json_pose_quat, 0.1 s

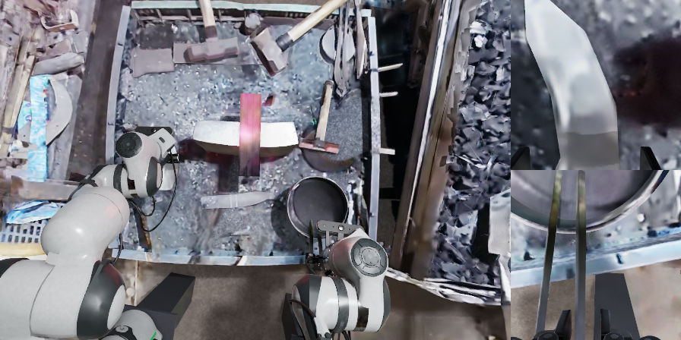R 340 -240 253, -24 -1 -97, 3 -100 0, 26. L 569 336 47, 0 1 -100, 16 -99 -1, 86. Camera 506 -10 1160, 8 1 -100, 17 -99 0
{"right": {"position": [0.340, -0.240, 0.253], "rotation": [0.003, 0.993, 0.017, -0.120], "gripper": 0.026}, "left": {"position": [0.569, 0.336, 0.047], "rotation": [0.003, -0.997, -0.079, 0.001], "gripper": 0.086}}

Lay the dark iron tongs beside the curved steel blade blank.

{"left": {"position": [0.571, 0.336, 0.036], "rotation": [0.003, -0.995, -0.101, 0.001]}}
